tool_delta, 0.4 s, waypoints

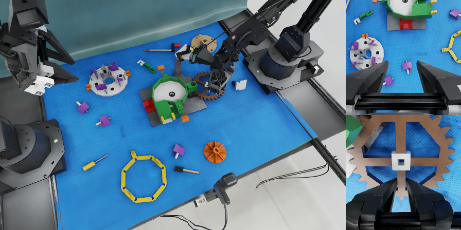R 184 617 439, 2 100 0, 48 -1 88, 12. L -221 348 293, 51 82 27, 34 10 -93, 42. Camera 646, 2 89 46, 100 -2 0

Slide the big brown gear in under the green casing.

R512485496501501500488 L500500500500500500501
